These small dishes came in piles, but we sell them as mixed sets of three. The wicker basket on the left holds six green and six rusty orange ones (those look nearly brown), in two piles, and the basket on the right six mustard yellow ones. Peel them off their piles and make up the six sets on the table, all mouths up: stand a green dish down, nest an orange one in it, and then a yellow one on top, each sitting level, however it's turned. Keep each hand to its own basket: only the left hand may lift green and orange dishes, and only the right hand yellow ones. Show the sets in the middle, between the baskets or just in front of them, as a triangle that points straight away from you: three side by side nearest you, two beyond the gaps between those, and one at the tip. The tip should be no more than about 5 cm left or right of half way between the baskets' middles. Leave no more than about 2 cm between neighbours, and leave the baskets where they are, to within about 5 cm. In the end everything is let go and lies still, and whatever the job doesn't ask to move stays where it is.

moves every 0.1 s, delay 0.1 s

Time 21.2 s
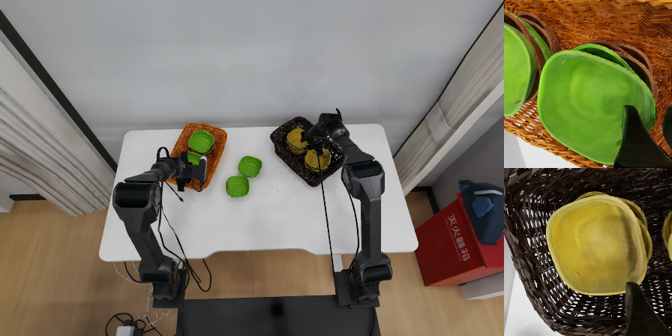C561 R554761421479595525539531414027 L439766391505592539493539408024

L500499500500500500487
L500500499500500500489
L500500498500500500484
L501500498500500500489
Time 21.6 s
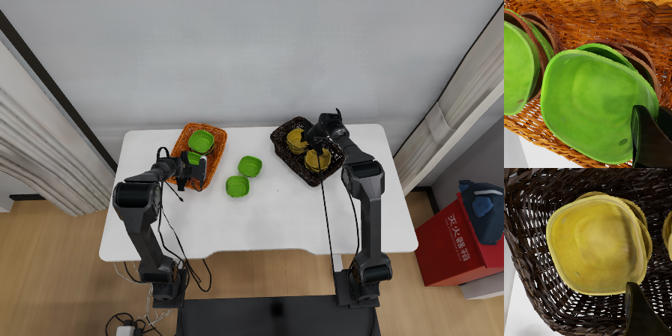C561 R554761421479595525539531414027 L439766392505592540493540409007

hold
hold
hold
hold
L499499499
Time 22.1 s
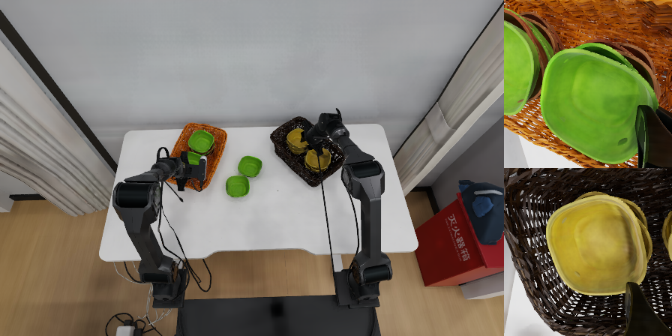C561 R554761421479595525539531414027 L439766392505592540493540409004

L501483498
L502468497
L511450494499498501497
L520438494500497501497
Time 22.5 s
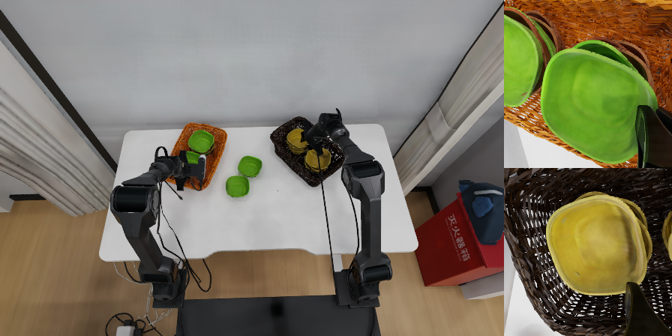C561 R554761421479595525539531414027 L440760390505592539495539408004

L537441489500496501497
L547449484500495501497
L559465481500493501497
L564477481500492501497
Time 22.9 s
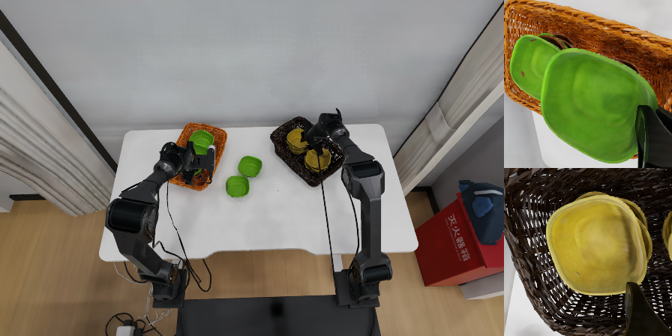C561 R554761421479595525539531414027 L452743386502592539499539408004

L567490483500491501497
L568499485501491501497
L568511488500490501497
L568518490500490501497
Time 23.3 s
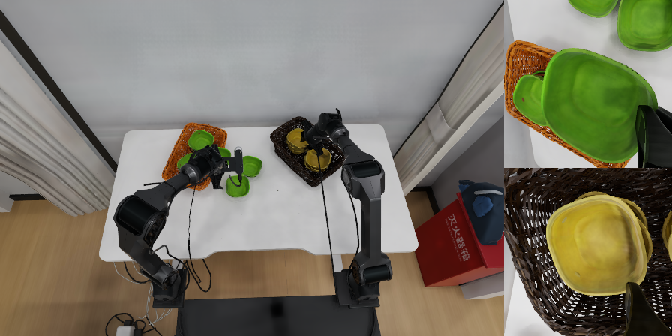C561 R554761421479595525539531414027 L474740380498592539507539408003

L566525493501490501497
L565529495501491502497
L561536497501492502497
L558540498501492501497
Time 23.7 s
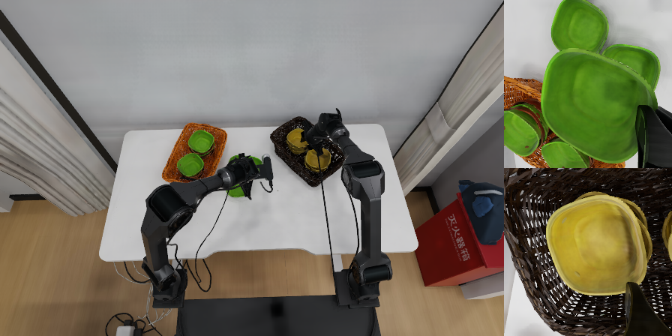C561 R554761421479595525539531414027 L496750377493592538516539409003

L551547500501492501497
L546551501501493501497
L534549502501495501497
L525544502501496501497
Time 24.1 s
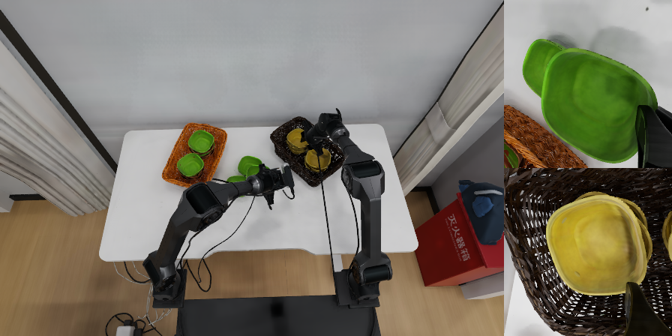C561 R554761421479595525539531414027 L512766377488592537523539411003

L516533503
L511523503
L509511502
L508503502
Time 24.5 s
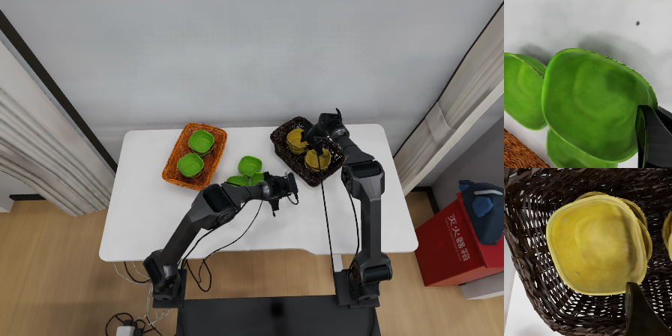C561 R554761421479595525539531414027 L515778376484592536526539412003

L507500502
L507499502
L507499501
L507499501
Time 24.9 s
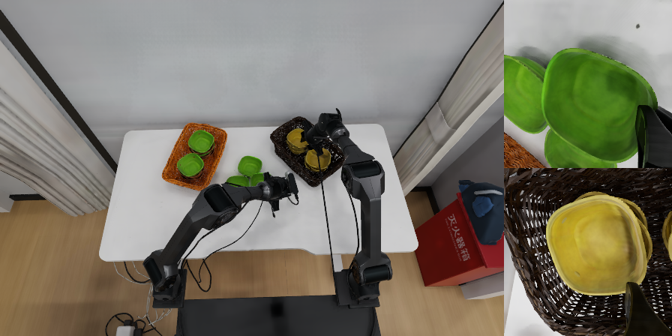C561 R554761421479595525539531414027 L515779377485592536527539412003

L505499501
L503499501
hold
hold
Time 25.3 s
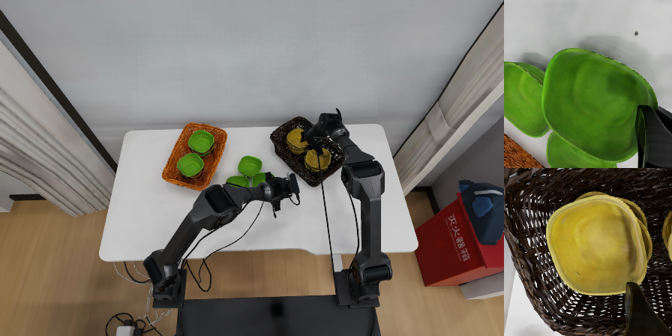C561 R554761421479595525539531414027 L516779377486592538526540412003

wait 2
L499508500501500500497
L499516500503500500497
L498516499
L497513498
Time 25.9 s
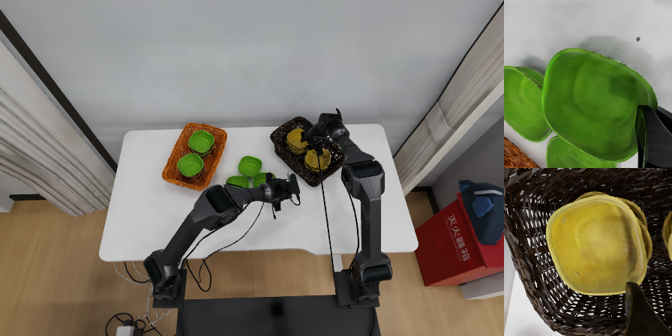C561 R554761421479595525539531414027 L517781378487591540526542413003

L497507498
L497503499
L497501498499500501514
L496501498499500501513
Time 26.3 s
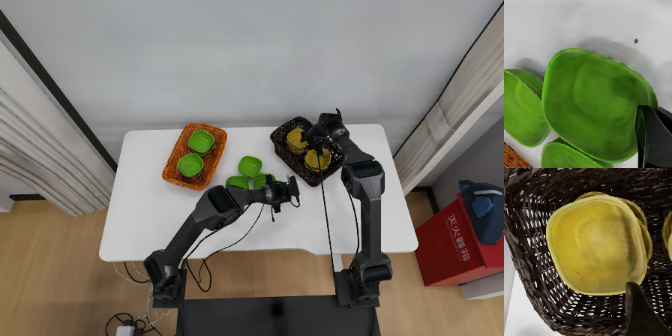C561 R554761421479595525539531414027 L517783378487590541526543413005

L495485496500500501509
L494468495
L481451503
L467442511501500501500
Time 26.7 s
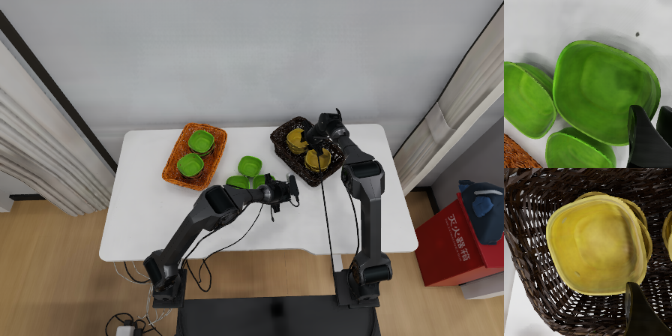C561 R554761421479595525539531414027 L516778377487590541525543414015

L448452522
L436464532501498502500
L429478537502498503500
L430484539502499502500
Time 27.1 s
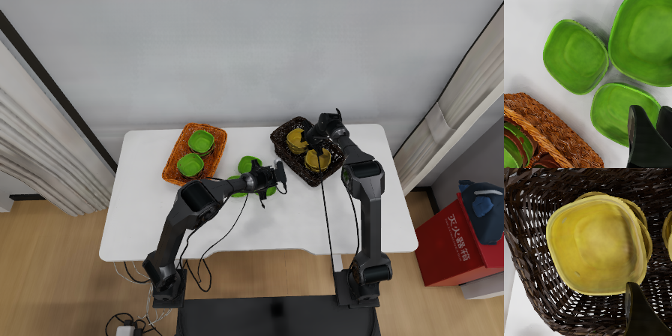C561 R554761421479595525539531414027 L501763384485589542525545414015

L432488542503501502506
L434490543503502501506
L434493544504502501506
L433495543503502501500
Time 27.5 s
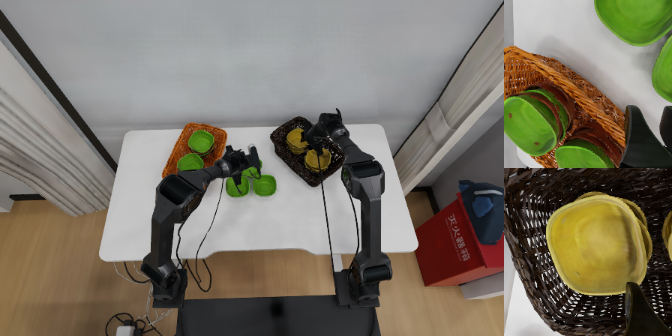C561 R554761421479595525539531414027 L478760397483588544525547415021

L438496540503501501500
L444497536
L459497529
L471498522
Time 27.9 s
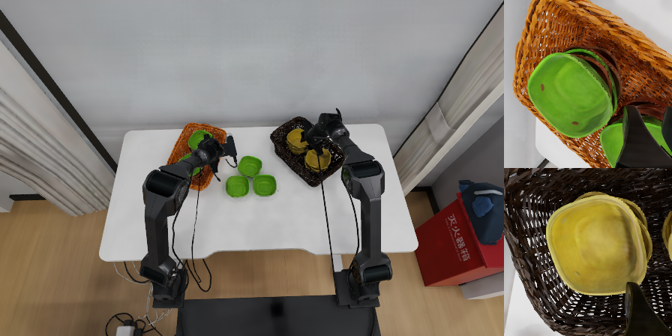C561 R554761421479595525539531414027 L458759410482587546523549416023

L485500513
L494499507
L499499504
L500499503
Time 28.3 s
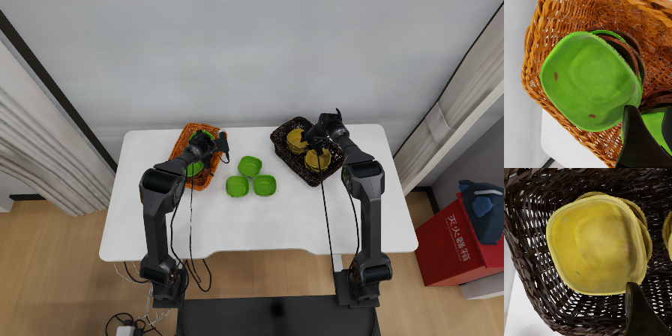C561 R554761421479595525539531414027 L452759413482587546523549416023

L499499503
L499499503
L499499503
L500499502
hold
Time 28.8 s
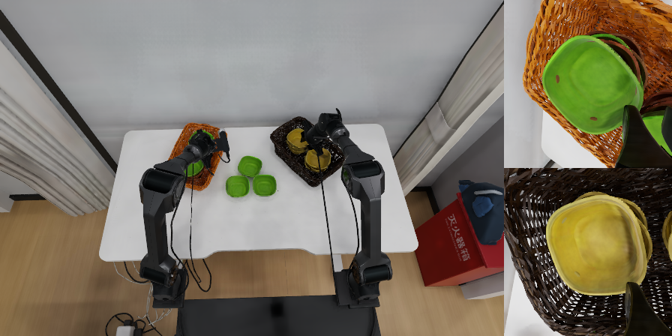C561 R554761421479595525539531414027 L453759414483587547523549416023

hold
hold
L497510505501501499500
L494520510
L494521510
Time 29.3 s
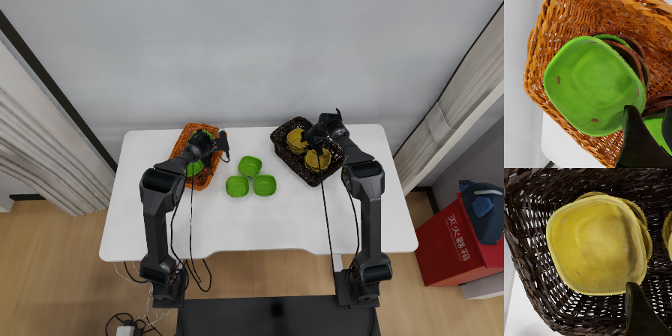C561 R554761421479595525539531414027 L453761415484587547524550416023

L495517507
L498506505
L500500504
L500498502
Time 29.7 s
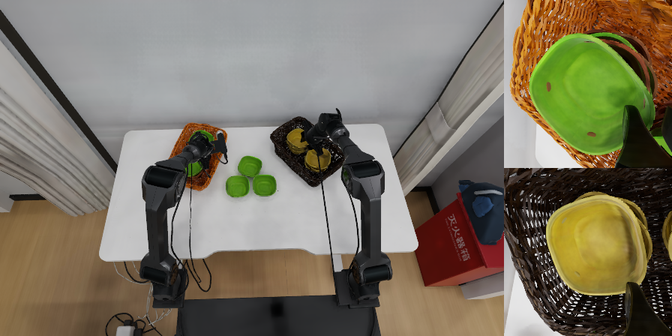C561 R554761421479595525539531414027 L451766416485587546524549416023

L500498501
L500499501501500500486
L500499500500500500486
L500499500500500500483
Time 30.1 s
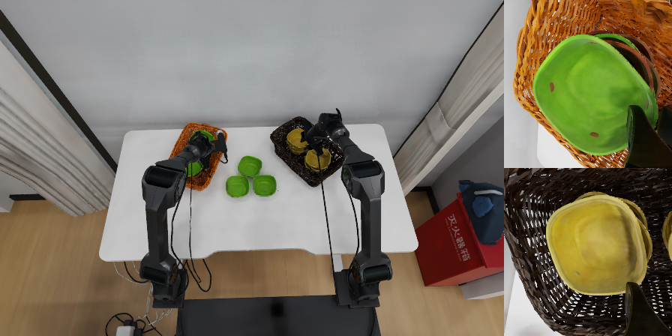C561 R554761421479595525539531414027 L451766417485587547524549416013

L500499500500501500490
L500500499500500500495
L500499499500500500495
L500500499500500500495
L500499499
hold
L501482497
L502465494
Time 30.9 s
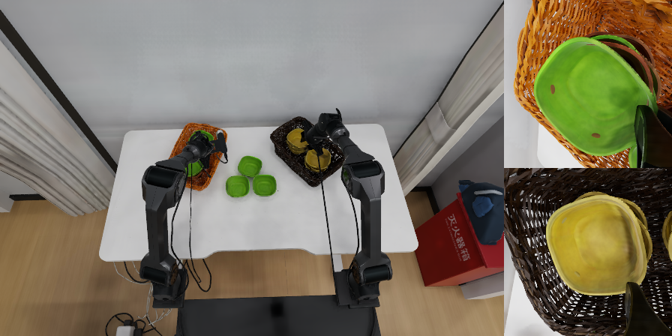C561 R554761421479595525539531414027 L451765417485587547524550417005

L507447483499497500495
L514437474498494499495
L525446458498491498495
L532460445497489498495
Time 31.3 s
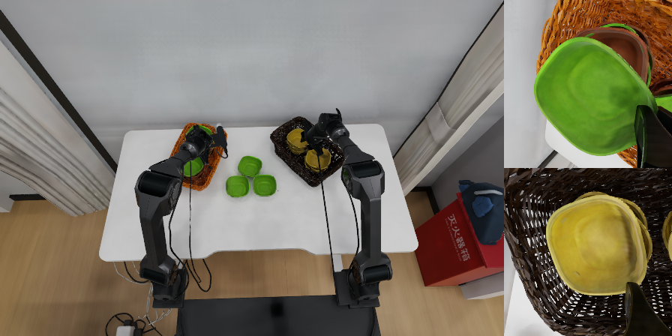C561 R554761421479595525539531414027 L452749412483587547527550417005

L535485434496487498495
L534504429495485499495
L532521431496485499495
L530529434496484499495
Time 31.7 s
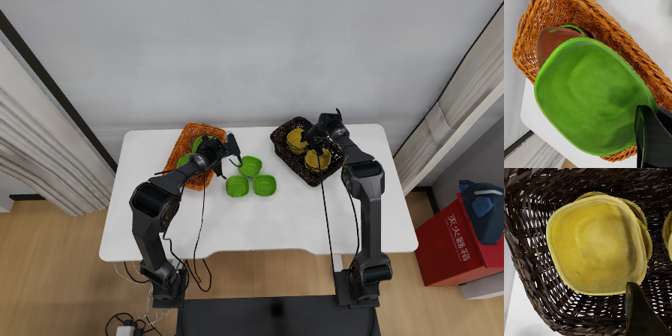C561 R554761421479595525539531414027 L464744391479589541539546420005

L528537438497484499495
L527541441497484500495
L525549445498485500495
L523555448497486501495
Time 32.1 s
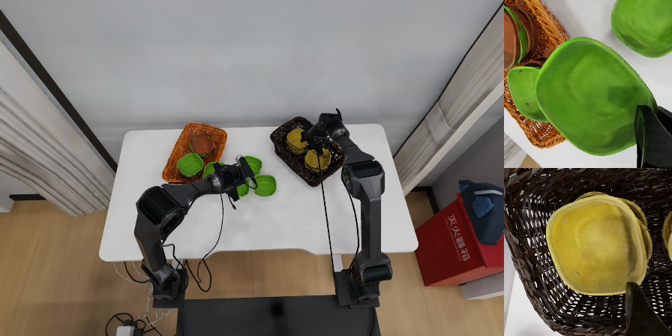C561 R554761421479595525539531414027 L475755371475591535553542426005

L519555457498489500495
L517553466499491500495
L510543479499495500495
L505533488500497501495
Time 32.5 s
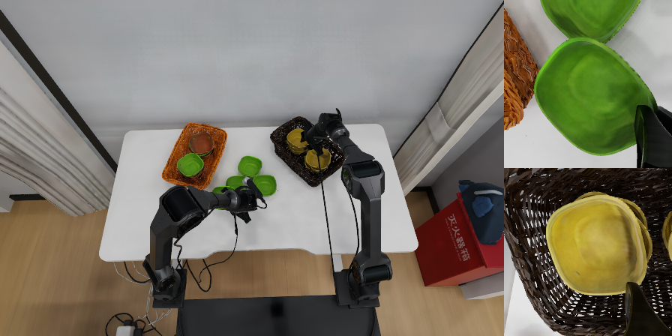C561 R554761421479595525539531414027 L481772358472591529562541432005

L501519494
L499510497
L499505497
L498503497
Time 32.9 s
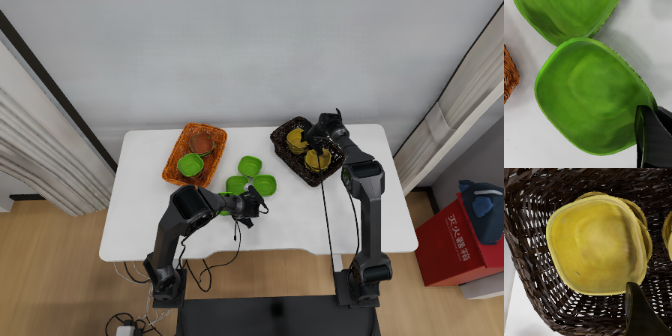C561 R554761421479595525539531414027 L482778356472591529563541434005

L498503497
L498503497
L498503498
L498501498
